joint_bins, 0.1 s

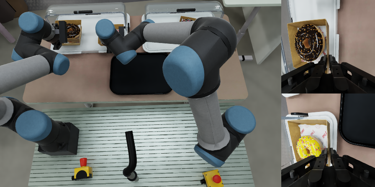R joints -136 -60 97 -152 -104 129, 465 140 122, 46 9 -88, -89 -1 -46, 7. L joints -208 -102 139 -151 -78 65, 457 377 172, 45 0 -89, -89 0 -45, 7. Camera -225 -24 975, 42 1 -91, -2 -100 -2

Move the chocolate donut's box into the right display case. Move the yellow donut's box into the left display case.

128 128 128 128 128 128 22 128 128 128 128 128 128 21
